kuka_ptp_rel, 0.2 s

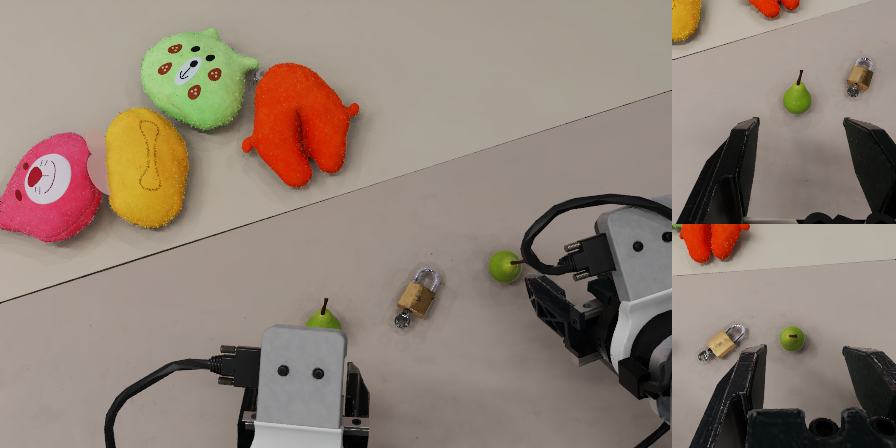R joints -8 -28 -34 -42 97 92 -59, 273 -209 85, 80 3 -60, -1 -100 -7, 45. L joints -54 36 -64 -35 -95 24 75, 272 -14 87, 74 -35 -57, -43 -90 0, 46. Camera 76 47 682, 44 -18 -88, -38 -93 0

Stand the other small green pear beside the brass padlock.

END
